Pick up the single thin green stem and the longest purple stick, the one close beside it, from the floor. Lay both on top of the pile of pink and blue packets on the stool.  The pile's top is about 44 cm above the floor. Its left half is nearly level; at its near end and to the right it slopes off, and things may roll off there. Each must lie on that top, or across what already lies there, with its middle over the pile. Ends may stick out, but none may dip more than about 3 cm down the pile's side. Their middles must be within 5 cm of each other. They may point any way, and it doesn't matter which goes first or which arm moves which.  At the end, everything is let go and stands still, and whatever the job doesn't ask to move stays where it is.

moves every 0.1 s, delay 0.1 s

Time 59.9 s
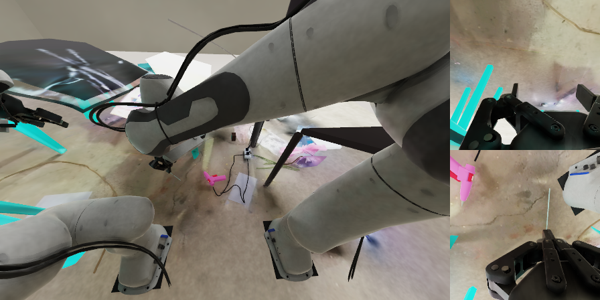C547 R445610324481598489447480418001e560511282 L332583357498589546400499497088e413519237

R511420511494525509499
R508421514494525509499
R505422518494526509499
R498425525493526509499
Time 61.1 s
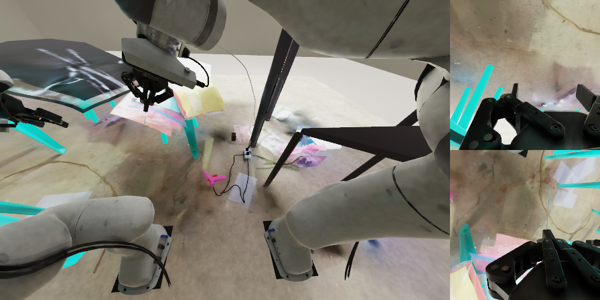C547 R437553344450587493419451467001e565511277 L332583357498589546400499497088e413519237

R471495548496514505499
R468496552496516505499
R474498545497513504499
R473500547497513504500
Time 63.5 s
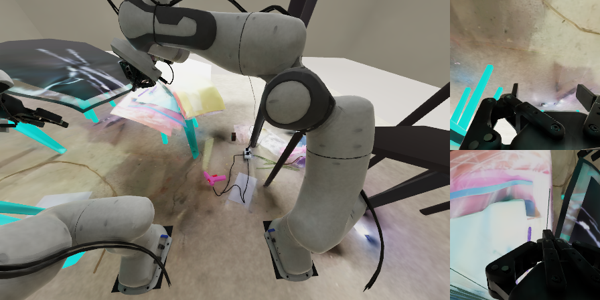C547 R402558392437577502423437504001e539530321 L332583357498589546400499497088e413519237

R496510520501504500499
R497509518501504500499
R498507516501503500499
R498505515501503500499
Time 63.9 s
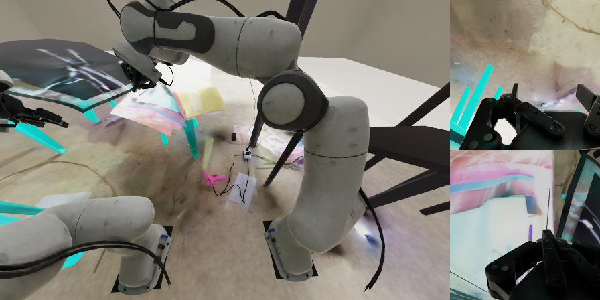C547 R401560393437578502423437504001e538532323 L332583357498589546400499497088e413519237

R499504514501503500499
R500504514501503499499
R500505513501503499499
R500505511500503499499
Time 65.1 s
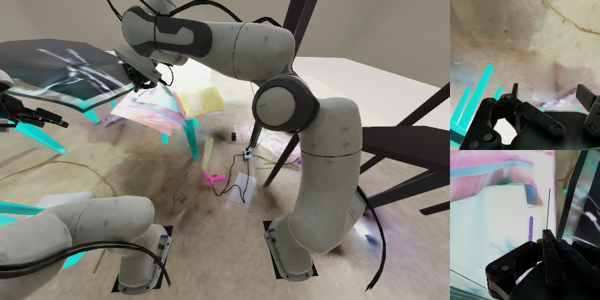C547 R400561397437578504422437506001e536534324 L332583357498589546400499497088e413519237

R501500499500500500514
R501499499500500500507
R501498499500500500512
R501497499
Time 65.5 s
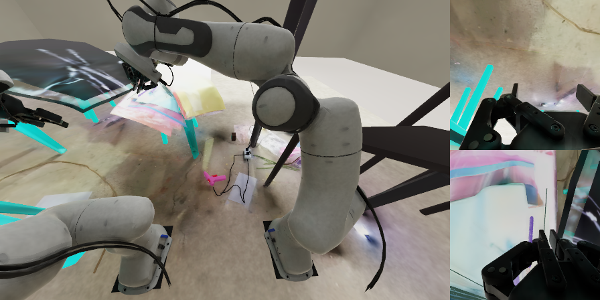C547 R400561397437578504422437506010e536534324 L332583357498589546400499497088e413519237

R501495499500500500509
R501492499
R501486499500500500507
R500481500500500500505
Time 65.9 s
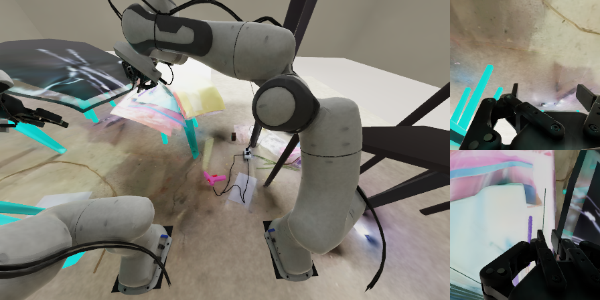C547 R400560397437578504422437506018e536534324 L332583357498589546400499497088e413519237

R502473499500500500524
R503468499500500501520
R504467498500500501540
R505468498500500501536
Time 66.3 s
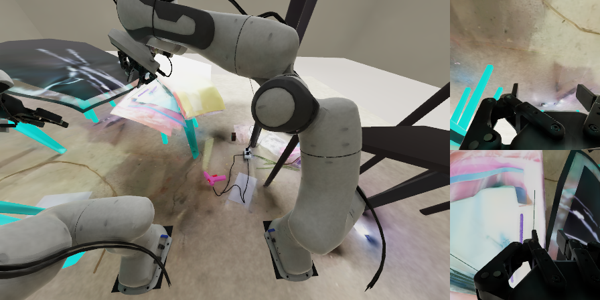C547 R402552396438578504422437506039e535534324 L332583357498589546400499497088e413519237

R504475498500500500540
R503480499500500500535
R501487499500500501526
R500492500500500501517
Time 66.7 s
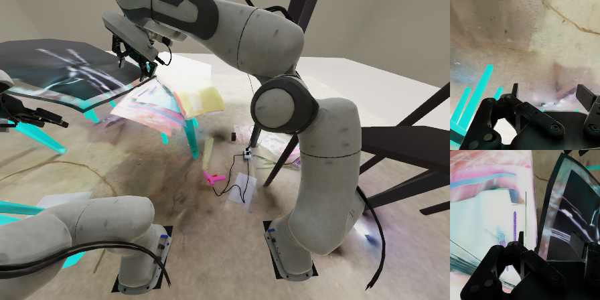C547 R404544395438578505422438505076e535534323 L332583357498589546400499497088e413519237

R499497501500500501507
hold
hold
hold
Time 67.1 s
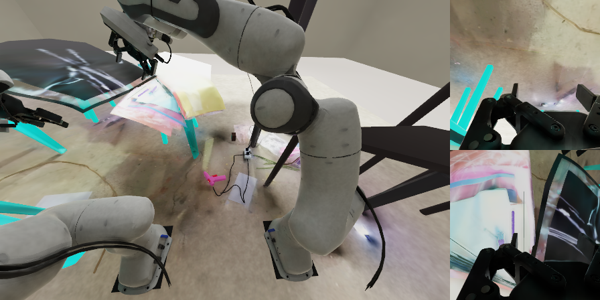C547 R404543395437578505422437505088e535534323 L332583357498589546400499497088e413519237

hold
hold
hold
hold
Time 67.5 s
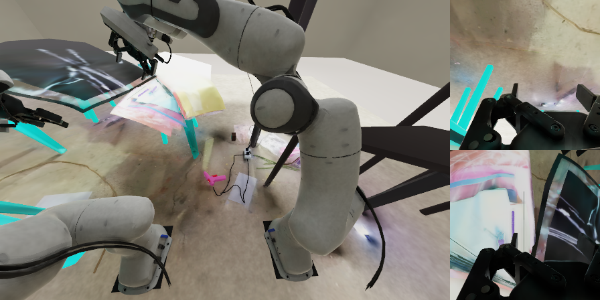C547 R404543395437578505422437505088e535534323 L332583357498589546400499497088e413519237

hold
hold
hold
hold
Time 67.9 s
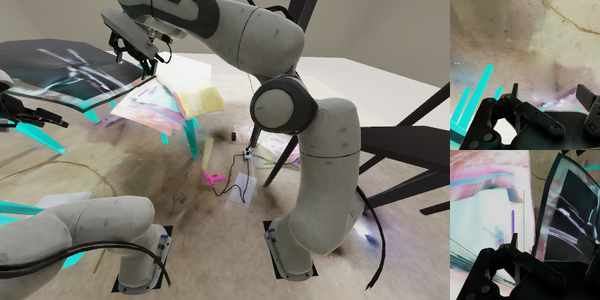C547 R404543395437578505422437506088e535535323 L332583357498589546400499497088e413519237

hold
hold
hold
hold
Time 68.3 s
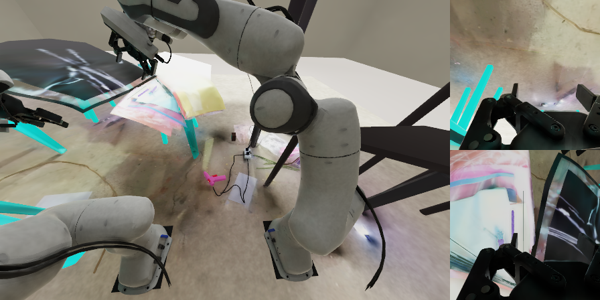C547 R404543395437578505422437506088e535535323 L332583357498589546400499497088e413519237

done
